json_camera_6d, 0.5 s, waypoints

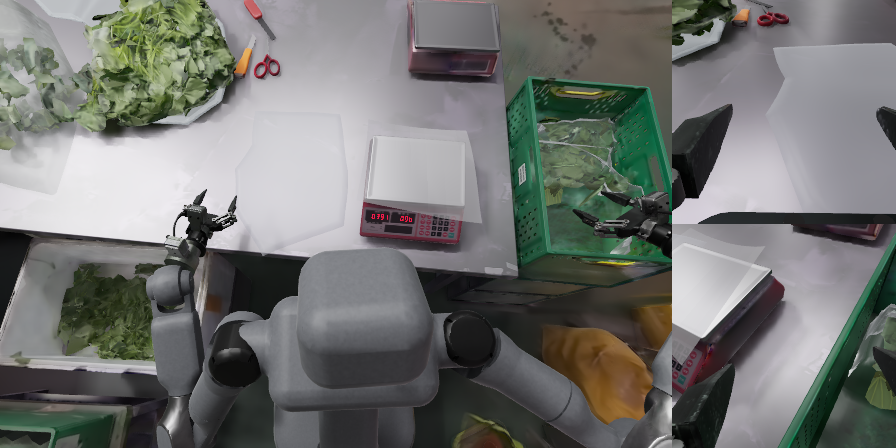R 592 -52 855, -42 -47 78, 86 -48 18, 88. L -324 -85 1030, 21 -79 57, 98 20 -9, 88. Camera 1075, 1 -33 -94
{"right": {"position": [0.592, -0.052, 0.855], "rotation": [-0.286, -0.741, -0.607, 0.862, -0.476, 0.175], "gripper": 0.088}, "left": {"position": [-0.324, -0.085, 1.030], "rotation": [0.046, -0.579, -0.814, 0.976, 0.199, -0.086], "gripper": 0.088}}

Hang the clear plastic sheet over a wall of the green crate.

{"right": {"position": [0.556, -0.039, 0.873], "rotation": [-0.094, -0.720, -0.688, 0.878, -0.386, 0.283], "gripper": 0.071}, "left": {"position": [-0.324, -0.085, 1.030], "rotation": [0.046, -0.579, -0.814, 0.976, 0.199, -0.086], "gripper": 0.088}}
